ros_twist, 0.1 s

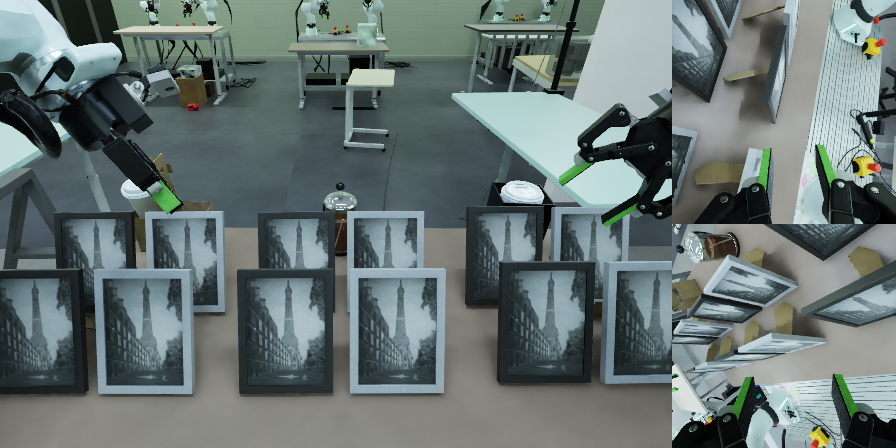R 371 -280 319, 22 52 -83, -43 -71 -56, 71. L 403 277 297, -26 -61 -75, -82 -27 50, 42. Camera -68 47 565, 84 0 -54, 0 -100 0

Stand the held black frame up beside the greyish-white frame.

right_twist: {linear: {x: 0.000, y: 0.000, z: 0.000}, angular: {x: 0.00, y: 0.00, z: 0.00}}
right_gripper: {position: 0.072}
left_twist: {linear: {x: -0.004, y: -0.001, z: 0.000}, angular: {x: -0.02, y: 0.01, z: -0.01}}
left_gripper: {position: 0.042}
